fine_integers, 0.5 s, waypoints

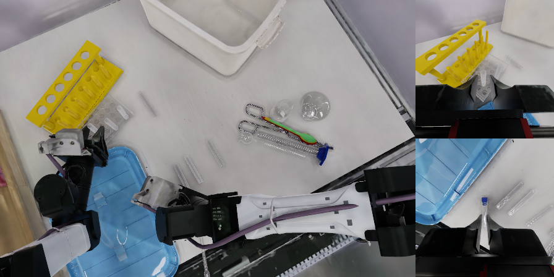R 164 44 23, 35 30 -89, 66 -75 0, 10. L 430 166 56, 86 -48 -16, -49 -87 1, 33. Camera 156 9 757, 18 -10 -98, -47 -88 1
16420,4355,2346,-27183,-10250,-6604,1040,43019,16609,5582,21041,-5393,17772,3307

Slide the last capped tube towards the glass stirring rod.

16394,4337,1936,-27106,-10263,-6649,0,43014,16605,5576,21041,-5376,17762,3442
